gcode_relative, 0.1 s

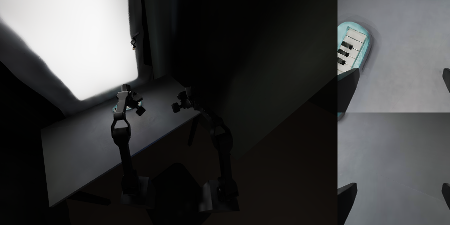R 539 7 131, 51 49 -71, 60 -79 -12, 86. L 535 318 90, 42 -17 -89, -64 -75 -16, 86. Camera -112 38 863, 62 4 -78, 5 -100 -1

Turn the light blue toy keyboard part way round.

T1 G91 G1 X0.0 Y0.0 Z0.0 A0.0 B0.0 C0.0 S86.0
T2 G91 G1 X6.7 Y4.5 Z-3.6 A-0.6 B-1.3 C3.3 S86.0
